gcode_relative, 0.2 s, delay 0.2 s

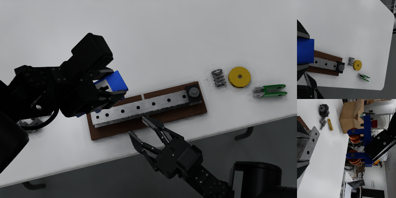R 354 60 86, 79 59 -18, 60 -80 0, 38. L 430 103 205, 21 -63 -75, -95 -32 0, 44. Camera 212 70 825, 27 -5 -96, -19 -98 0

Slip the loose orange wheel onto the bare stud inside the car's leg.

T1 G91 G1 X-2.6 Y3.1 Z-6.3 A-0.1 B0.2 C0.4 S38.6
T2 G91 G1 X-7.7 Y22.4 Z-52.2 A0.0 B0.3 C-4.7 S0.0
